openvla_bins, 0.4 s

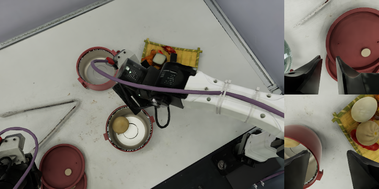R -2 4 677, -30 -5 95, 73 -65 20, 65. L -321 236 651, -9 -16 98, 98 -19 6, 24. Camera 775, 1 -27 -96

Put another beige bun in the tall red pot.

153 100 135 118 144 163 208 128 128 128 128 128 128 68
